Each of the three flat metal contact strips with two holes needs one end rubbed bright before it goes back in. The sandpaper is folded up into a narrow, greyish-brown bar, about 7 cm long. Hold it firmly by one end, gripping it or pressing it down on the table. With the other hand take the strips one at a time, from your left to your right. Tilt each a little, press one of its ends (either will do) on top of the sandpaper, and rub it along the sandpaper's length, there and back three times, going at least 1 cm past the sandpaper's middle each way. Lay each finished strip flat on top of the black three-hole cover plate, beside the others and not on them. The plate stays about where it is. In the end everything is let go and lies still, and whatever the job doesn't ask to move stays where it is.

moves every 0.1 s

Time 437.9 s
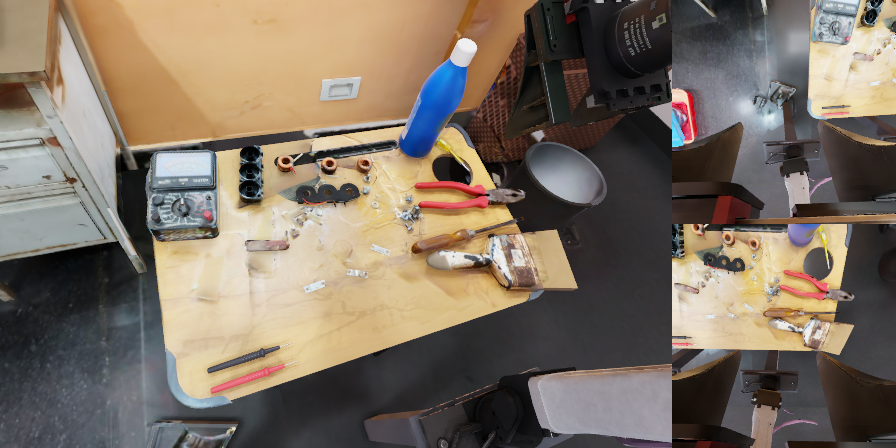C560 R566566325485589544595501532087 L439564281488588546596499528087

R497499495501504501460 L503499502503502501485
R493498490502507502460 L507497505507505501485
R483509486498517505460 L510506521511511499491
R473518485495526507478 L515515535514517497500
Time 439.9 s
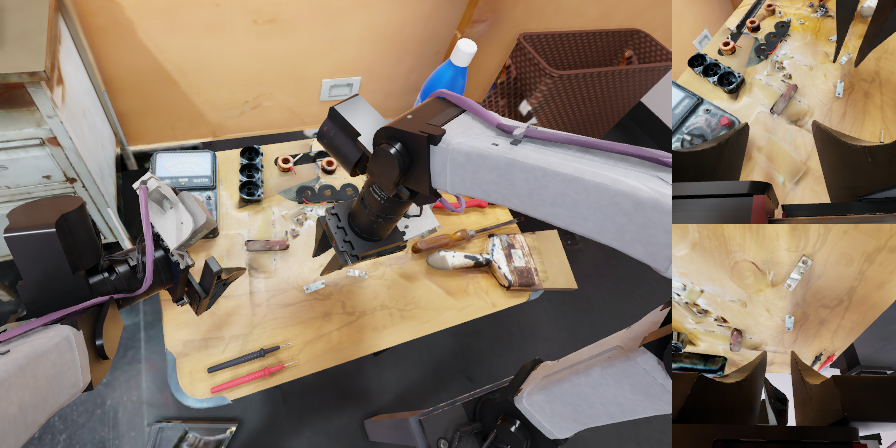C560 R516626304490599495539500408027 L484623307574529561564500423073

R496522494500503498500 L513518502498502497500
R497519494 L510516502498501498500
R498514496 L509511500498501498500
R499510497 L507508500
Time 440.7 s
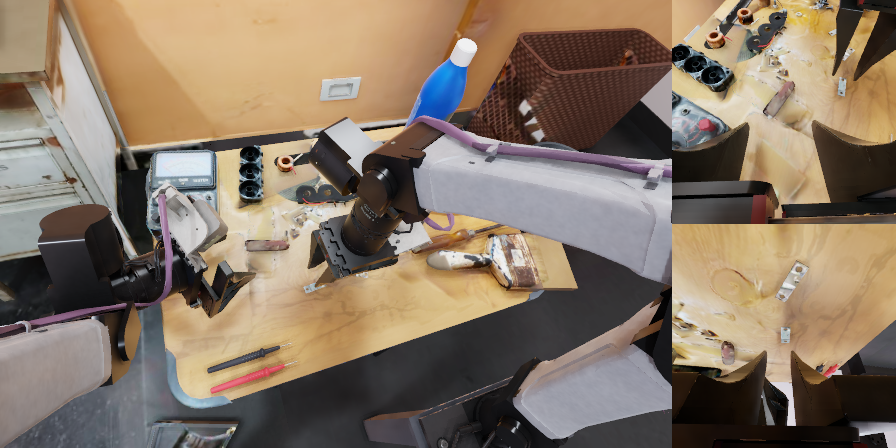C560 R515631302490599495538499407027 L487629307575529560563497422073

R499503499 L506498498502504499500
R499503499 L506498499502504499500
R499503499 L506498498502504499500
R499503499 L506498498502504499500
R499503499 L506498498502504499500
R499503500 L506498498502504499500
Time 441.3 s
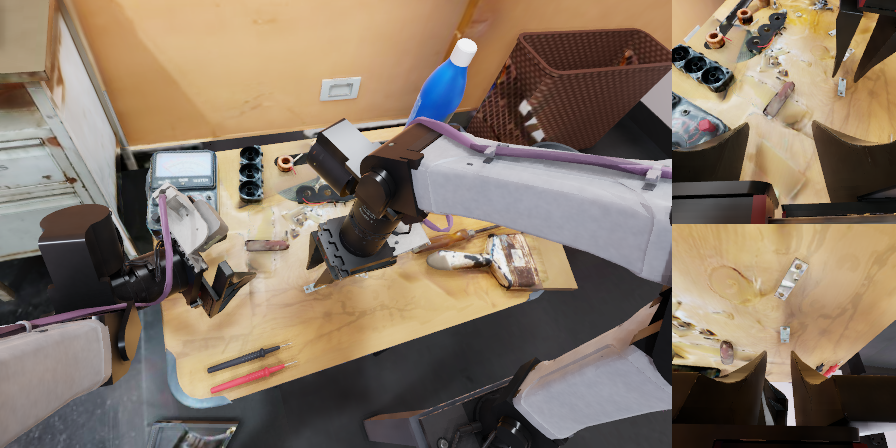C560 R514631301490599495538499407027 L487629307575529560563498422073

R500503501 L506498498502504499500
R501502501 L505499498501504500500
L504499499
L502499500
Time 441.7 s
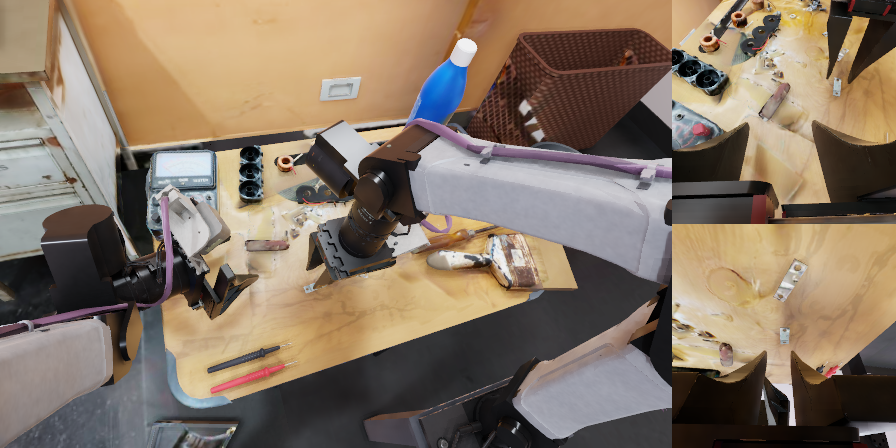C560 R514632301491599495538499407027 L488629306577528558561498421073

L501498501
L501498502
L501498502
L501498502
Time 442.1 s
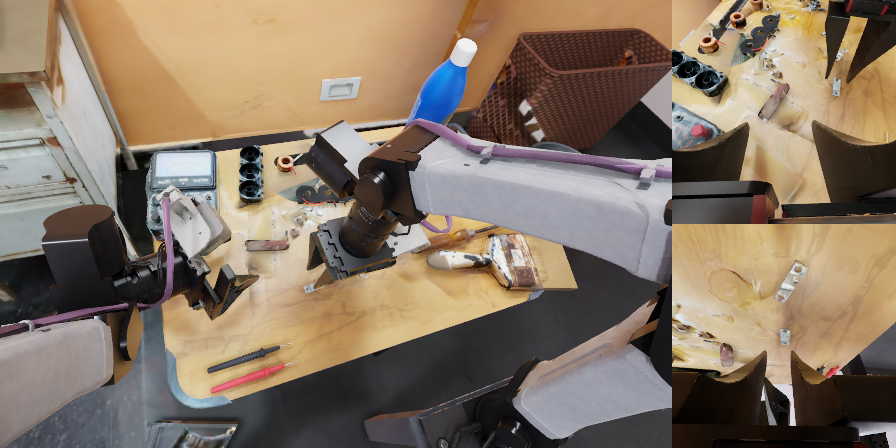C560 R515632302491599495537499407027 L488629306577528557560498420073

L500498502
L500498502
L500498502
L500498502
L500498502
L500498502
L500498502
L500498502
L500498502
L500498503
L499497503
R500503498 L500498512502498500500
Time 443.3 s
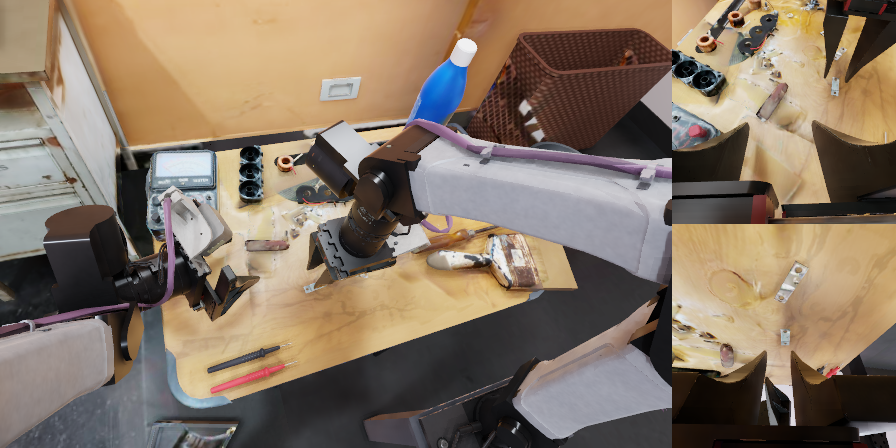C560 R515632302491599495538499407027 L488629306577528557560498420073

R500507496 L500497521503496501500
R500511495500499500500 L504505522501496500500
R500514494 L506512520499495500500
R500513495 L505516514497495499500
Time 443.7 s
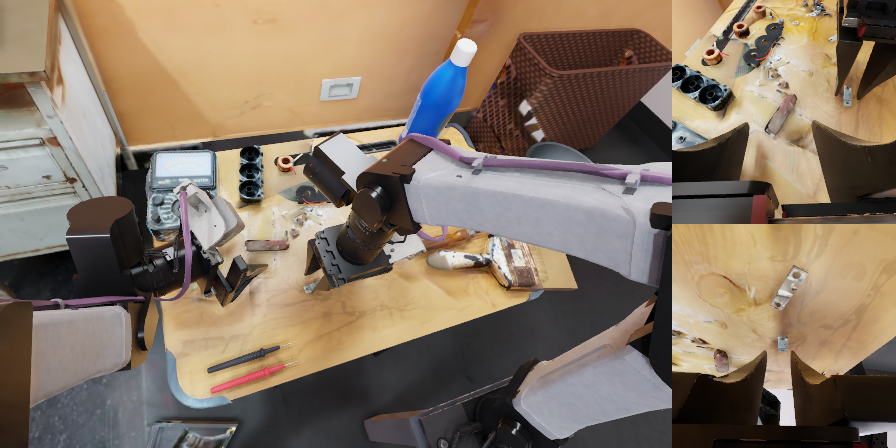C560 R514635301490599496538500408027 L491630311577526558559503419073

R501512496 L503514511497495499500
R500508498 L500513504496496499500
R500505499 L500514498494496499500
R501504499 L499508497497498500500
